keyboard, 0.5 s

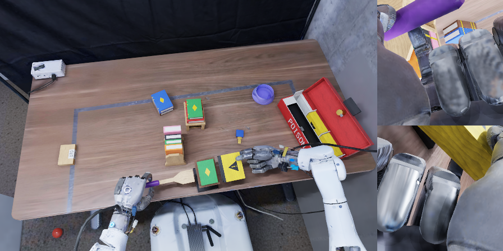R 182 922 308, -96 2 -29, 6 -96 -28, 28, tips -51 -147 238, -49 -185 239, -25 -147 137, -3 -149 134, 15 -155 126. L -134 917 209, 15 93 32, -28 -27 92, 15, tips -67 155 224, -70 181 226, -35 153 129, -16 156 127, 5 164 120. Camera 1038, 0 90 44, 100 0 0

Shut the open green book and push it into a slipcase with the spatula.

R> x28 L> d2 f3 w1 x15
